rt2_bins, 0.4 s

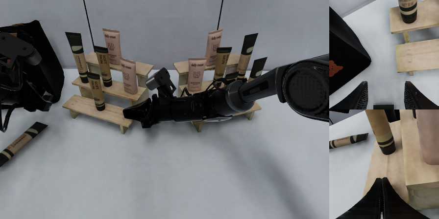R 435 68 54, 17 94 -29, 91 -26 -31, 0. L 436 265 111, 71 -10 -70, -38 -89 -26, 38. Camera 29 -13 439, 74 -2 -68, -1 -100 1

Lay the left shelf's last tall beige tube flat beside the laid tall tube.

0 128 128 128 128 128 128 255 146 108 152 80 70 114 158
